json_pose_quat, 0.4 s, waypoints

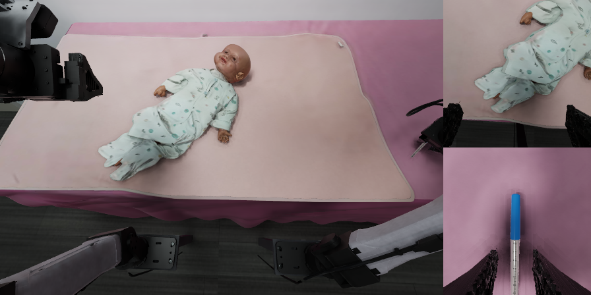R 325 -623 19, 24 -28 -93, -77 -64 0, 34. L 275 279 302, 46 1 -89, 4 -100 1, 94. Camera 57 2 552, 41 3 -91, 3 -100 -2
{"right": {"position": [0.325, -0.623, 0.019], "rotation": [0.078, 0.889, -0.419, 0.169], "gripper": 0.034}, "left": {"position": [0.275, 0.279, 0.302], "rotation": [0.002, -0.971, -0.019, -0.238], "gripper": 0.094}}

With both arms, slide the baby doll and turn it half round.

{"right": {"position": [0.319, -0.541, 0.067], "rotation": [0.063, 0.905, -0.388, 0.162]}, "left": {"position": [0.323, 0.275, 0.257], "rotation": [-0.002, -0.977, 0.048, -0.207]}}
